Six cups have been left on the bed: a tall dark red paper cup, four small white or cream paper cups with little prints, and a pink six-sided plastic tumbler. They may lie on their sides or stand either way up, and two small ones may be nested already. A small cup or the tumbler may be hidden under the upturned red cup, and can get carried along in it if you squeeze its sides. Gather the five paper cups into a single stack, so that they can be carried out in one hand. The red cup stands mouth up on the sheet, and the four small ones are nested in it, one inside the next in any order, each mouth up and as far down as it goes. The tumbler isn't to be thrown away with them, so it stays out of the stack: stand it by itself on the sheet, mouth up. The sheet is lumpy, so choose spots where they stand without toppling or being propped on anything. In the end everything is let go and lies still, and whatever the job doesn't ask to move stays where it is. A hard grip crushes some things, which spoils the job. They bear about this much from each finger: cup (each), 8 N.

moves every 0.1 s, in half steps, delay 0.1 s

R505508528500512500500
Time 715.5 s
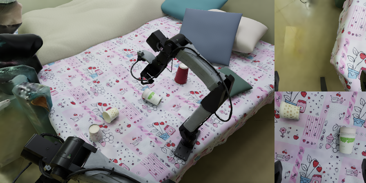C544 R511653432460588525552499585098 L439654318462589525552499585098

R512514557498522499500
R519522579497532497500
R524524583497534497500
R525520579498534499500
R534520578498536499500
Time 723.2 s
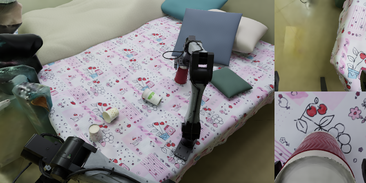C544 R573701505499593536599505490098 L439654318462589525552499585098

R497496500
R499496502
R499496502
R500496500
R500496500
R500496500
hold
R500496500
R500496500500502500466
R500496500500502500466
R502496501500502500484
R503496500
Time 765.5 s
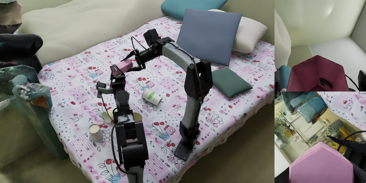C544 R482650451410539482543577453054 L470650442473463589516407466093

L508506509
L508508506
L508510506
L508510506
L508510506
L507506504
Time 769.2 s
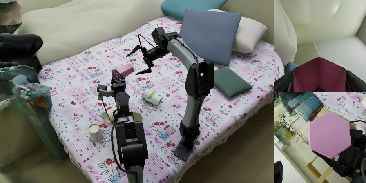C544 R494647451411542481545573448097 L471660442474471592516405475062

R512548570532484490500 L497466495492492528500
R517562570536484486500 L498464499490494531500
R525566563538482480500 L495464503489494535500
R526566562538482480500 L495454503492496535500
R531578560538478474500 L492450509491496539500
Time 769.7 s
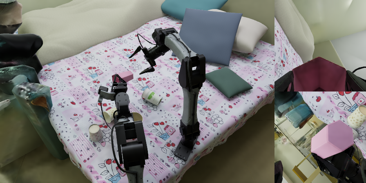C544 R496658461418553478557574464097 L471667444474484595531405492062

R534584552537476468500 L490448515488498545500
R529564543531480476500 L492442509495498537500
R530564536530478473500 L492450512493500539500
R532568530531474469500 L493464518486500541500
R532576527531468463500 L492472525481502547500
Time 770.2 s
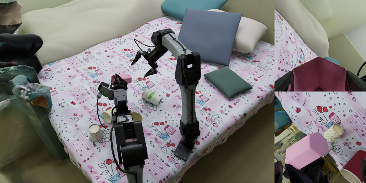C544 R501671465431569478572567484097 L470670447475495597548413507062

R532580521528464461500 L492478528480504549500
R527576518526462459500 L493492530479504550500
R525570513526458459500 L494508535476506550500
R524564512526458459500 L493524539473506551500
R525560513525456461500 L495530540472508549500
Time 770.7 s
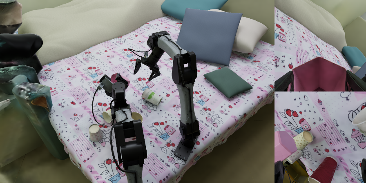C544 R505683465454585475586549510097 L469674452477509597569431523062

R524556512524456460500 L495528543472510549500
R524554512522456461500 L498524546474512549500
R522550514522456461500 L500522547476514550500
R522546514521456460500 L501526548474516549500
R524544515519456459500 L501530548474518549500
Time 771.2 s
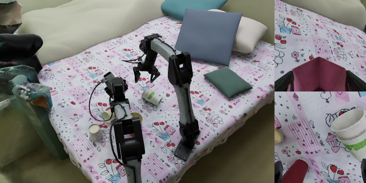C544 R508692464480596478588527538097 L468685459478527594585458532062

R521540515518458460500 L501526548478518547500
R519530518515468470500 L503512537487514537500
R516524519513470472500 L501508533490514533500
R516522519512474473500 L503504531490514531500
R510522516511474475500 L503504531491514529500
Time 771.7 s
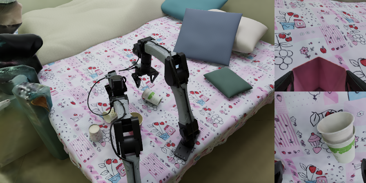C544 R510696463500599484582509557097 L466692465479538590594482530062

R508520515508476478500 L504506527492512525500
R508516515506484484500 L506500521497510519500
R508516515506484484500 L506498518500510516500
R507516514507482482500 L506496518498510514500
R504516514508478478500 L504500519497510516500
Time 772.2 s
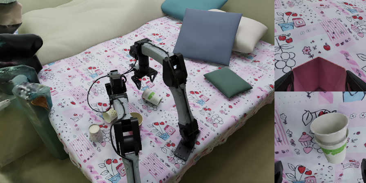C544 R510697464509599489576500565097 L466695468479541589596493526062

R505518512508476478500 L504502519496510517500
R506518515507482480500 L504502517498508514500
R507516516508480478500 L505496512499508510500
R507518516508476475500 L507490511502506507500
R506516515505480478500 L507486511503504505500
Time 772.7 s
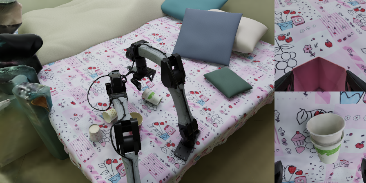C544 R510698464519598495567491573097 L466698469479544587597500523062

R504514514504486483500 L505486510505504504500
R506512515503492490500 L505488510505504504500
R504508514504494493500 L506494508
R502508513502494491500 L505494507
R502508513501496493500 L506496505
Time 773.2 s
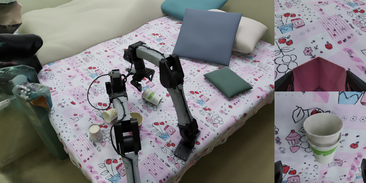C544 R511699464524597497563487576097 L466697470479542588597501522062

R501508511502496494500 L505496504
R499504507 L503496503
R499500504
hold
hold
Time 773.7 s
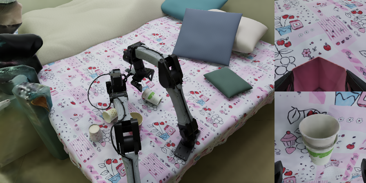C544 R511700465527596498561484578097 L466696470480542589598501521062

hold
R497522503 L500516503
R499544504498502499500 L500530506
R510564498 L502544504498500496500
R523576488492502494500 L503552503
R523554485491502495500 L503542500
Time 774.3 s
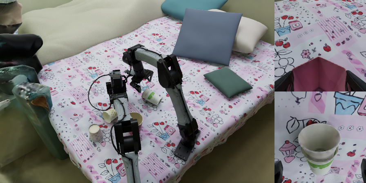C544 R510708467526597500561484577097 L466699472480540590598501521062

R524542487493502496500 L503530497
R523540491 L501522496
R526542488495502496500 L501516496
R525528489495504496500 L501518496
R525522492497504497500 L501516496
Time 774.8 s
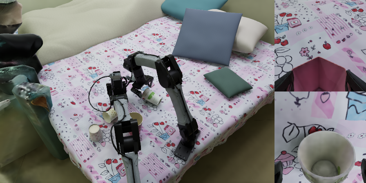C544 R511715465527596499560484578097 L466701472481540590598501521062

R525522495 L501516496
R526522494496504499500 L501516496
R526518494 L501512496
R524518494 L501506498
R525520492
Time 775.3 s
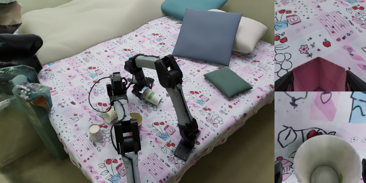C544 R512719465527596499560484578097 L466703471481541589598500521062

R522514492
R522508492
R518504494
R518504494
R518504494
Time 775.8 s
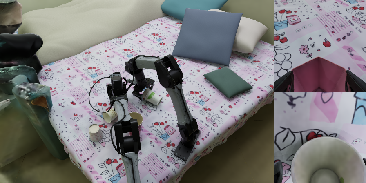C544 R513721465527596498560485578097 L466703471481541589598500521062

R514500496
R507496498
R501494498
R498492499
R497492500
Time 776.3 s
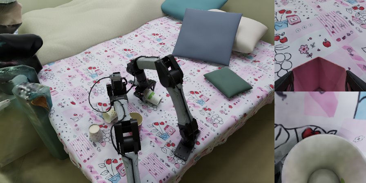C544 R516722464528596496561485578097 L466703471481541589598500521062

R497492500
R497494500
hold
hold
hold
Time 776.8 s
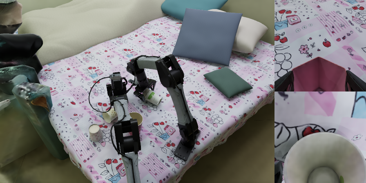C544 R515721465527596497561485578097 L466703471481541589598500521062

R500500500500500500473 L500502500500500500529
R500500500500500500473 L500500500500500500529
R500500500501500498487 L499496502502500501515
L493490502
L492490501
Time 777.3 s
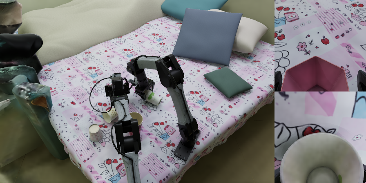C544 R515721465527596497561485578072 L468704471481543588598500521091

L492490501
L493492502
L494492500
L499478483
L504466467
L507446443498498499500
L503394434506496500500
L501372456513498500500
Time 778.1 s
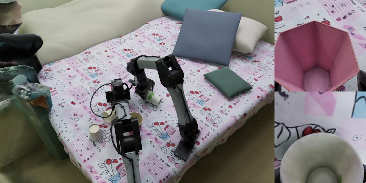C544 R515721465527596497561485578072 L469711463482550585598500521091

L489378451511494496500
L480410436501488493500
L474438428493488489500
L468442423492484488500
L466440419493480486500
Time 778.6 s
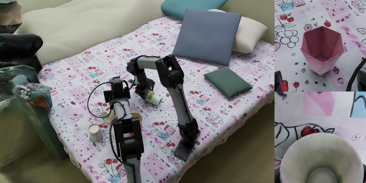C544 R516721465528596497561485578072 L468700451481554582597497525091

L467436412493480486500
L475438434498482490500
L473440433498482490500
L474450423493478489500
L470454409491476489500
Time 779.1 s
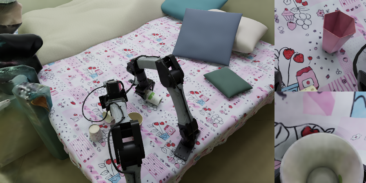C544 R516721465528596497561485577072 L465697436479565573594491534091

L472448431498478493500
L472448431500478494500
L473458420495476493500
L472462406491472492500
L473458427497476497500
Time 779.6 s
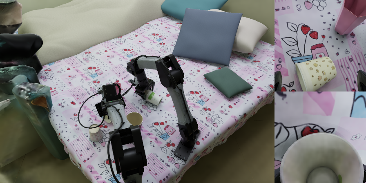C544 R516721465528596497561485577072 L462695421476573564588488546091

L471456429498474499500
L473466417493472499500
L471472405490470497500
L473468427496474499500
L473472427496474502500
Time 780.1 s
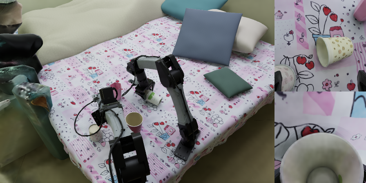C544 R516721465528596497561485577072 L459692407471579554581489558091

L474484423493474502500
L473490417490474502500
L473486427492476504500
L477480447496480505500
L481486458497484503500
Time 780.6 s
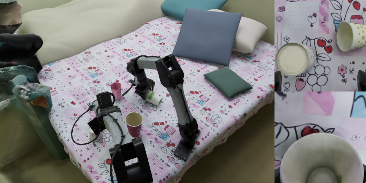C544 R516721465528596497561485577072 L456694395467583544573493568091

L483492462497486503500
L485496461497488503500
L487494466497490503500
L487490468499492504500
L486488470499492504500
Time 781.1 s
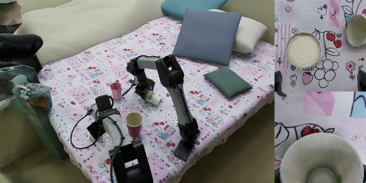C544 R516721465528596497561485577072 L456697391466585540571495570091

L486488470499490504500
L486488470498492506500
L488486474499492504500
L488482477500492506500
L490478481500494506500
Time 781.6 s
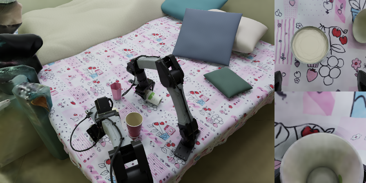C544 R516721465528596497561485577072 L455699389466586538570496572091

L489478483502494504500
L490478484503494505500
L489476485503494505500
L492480488503494505500
L494490492
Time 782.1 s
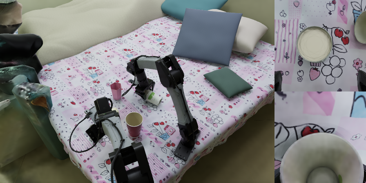C544 R516721465528596497561485577072 L454696387464585538568497573091

L497500495
L500504497
hold
hold
hold
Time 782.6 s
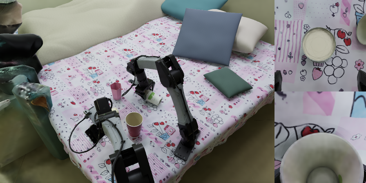C544 R516721465528596497561485577072 L454696386463585537567497574091

R500472503 L489514509502500504500
R502442501 L477528518504500508500
R498418509 L473542522501500508500
R488412521508500506500 L475556518496500505500
R488428521509500508500 L483560511490502502500
R490456518508500506500 L484562510490502499500
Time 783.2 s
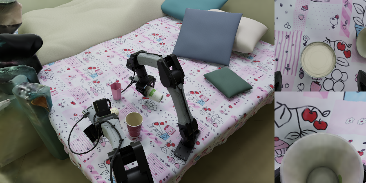C544 R516710464529595495561485578072 L449700390458581541566496575091

R494474513506500505500 L484556513492504501500
R495482512505500504500 L486554514492504501500
R495482512505500504500 L491550508490504499500
R495482512505500504500 L492546509491504498500
R495482512505500504500 L491542511493504499500
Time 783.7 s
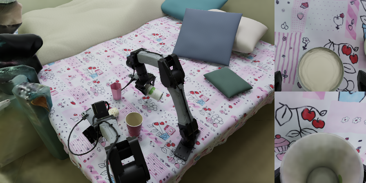C544 R516709464529596496561485578072 L447705392457581540565497576091

R498486509 L491540511493504499500
R499490504 L492540512493504499500
R500494503 L490538512493504499500
R500494503 L491536514494506500500
L492528512496506499500
